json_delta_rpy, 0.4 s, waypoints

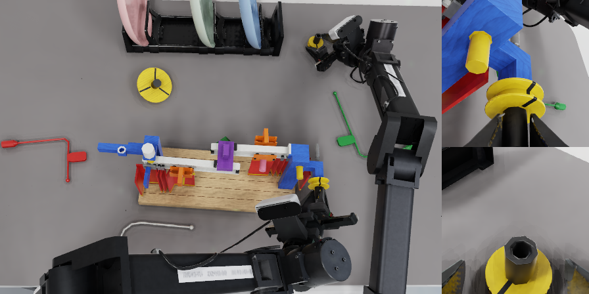R 690 -285 16, 66 57 -49, 66 -75 1, 62. L 227 -204 145, 84 -40 -36, -4 -72 69, 15. Camera -5 9 853, 42 -4 -91, 0 -100 4

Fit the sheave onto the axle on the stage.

{"right": {"position": {"x": 0.1, "y": -1.4, "z": -1.0}, "rotation": {"roll": 0.1, "pitch": -0.2, "yaw": -0.3}, "grip": 0.24}, "left": {"position": {"x": -0.2, "y": 0.2, "z": 0.1}, "rotation": {"roll": 0.0, "pitch": 0.0, "yaw": 0.1}, "grip": 0.00}}
